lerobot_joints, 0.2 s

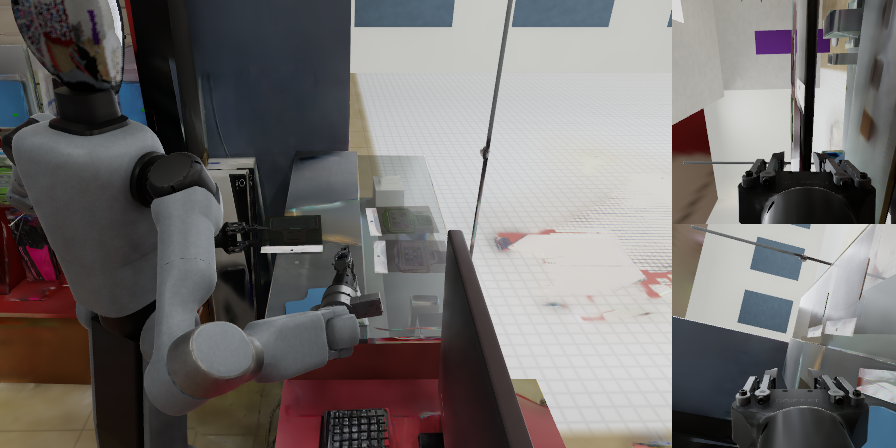R joints -130 47 61 115 115 -20 -31, 352 -352 95, 91 42 -3, 6 -22 -97, 39. L joints 49 -39 44 -108 48 20 -23, 440 -19 6, 71 -70 -2, 0 3 -100, 38. Camera -588 -895 765, 75 46 -48, 53 -85 0
{"right_j1.pos": -130.2, "right_j2.pos": 47.5, "right_j3.pos": 60.9, "right_j4.pos": 115.2, "right_j5.pos": 115.2, "right_j6.pos": -20.5, "right_j7.pos": -31.3, "right_grip.pos": 39, "left_j1.pos": 49.0, "left_j2.pos": -38.6, "left_j3.pos": 43.5, "left_j4.pos": -107.7, "left_j5.pos": 47.7, "left_j6.pos": 20.0, "left_j7.pos": -23.0, "left_grip.pos": 37}

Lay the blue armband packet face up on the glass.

{"right_j1.pos": -130.2, "right_j2.pos": 47.5, "right_j3.pos": 60.9, "right_j4.pos": 115.2, "right_j5.pos": 115.2, "right_j6.pos": -20.5, "right_j7.pos": -31.3, "right_grip.pos": 40, "left_j1.pos": 49.1, "left_j2.pos": -41.9, "left_j3.pos": 41.5, "left_j4.pos": -104.1, "left_j5.pos": 48.6, "left_j6.pos": 18.7, "left_j7.pos": -23.0, "left_grip.pos": 20}
